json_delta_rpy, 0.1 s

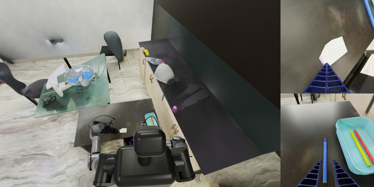R 395 -34 60, 85 2 -52, 2 -100 0, 26. L 373 226 14, 20 -62 -76, -43 -75 50, 0. Camera -101 28 1259, 62 -4 -78, -6 -100 0

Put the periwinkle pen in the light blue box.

{"right": {"position": {"x": -0.1, "y": 0.1, "z": -2.9}, "rotation": {"roll": -0.1, "pitch": 0.0, "yaw": -0.1}}}
